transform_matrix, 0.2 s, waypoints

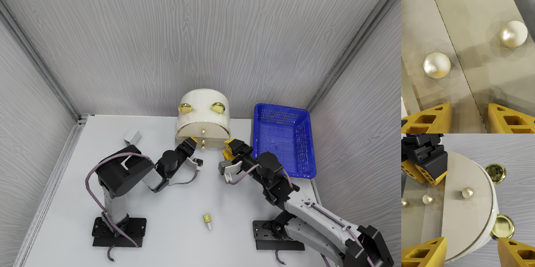R 255 -90 224, 70 69 -19, 28 -1 96, 43. L 342 41 105, 84 -51 -16, 5 37 -93, 31. Camera -103 18 930, 51 -1 -86, 2 -100 3
right matrix: -0.663 0.276 0.696 0.255 0.723 -0.008 0.691 -0.090 0.197 0.961 -0.194 0.224; gripper: 0.043
left matrix: -0.535 0.050 0.844 0.342 -0.776 0.367 -0.513 0.041 -0.335 -0.929 -0.158 0.105; gripper: 0.031

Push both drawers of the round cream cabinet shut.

right matrix: -0.663 0.276 0.696 0.255 0.723 -0.008 0.691 -0.089 0.197 0.961 -0.194 0.224; gripper: 0.044
left matrix: -0.472 0.041 0.880 0.356 -0.802 0.395 -0.449 0.049 -0.366 -0.918 -0.154 0.104; gripper: 0.030
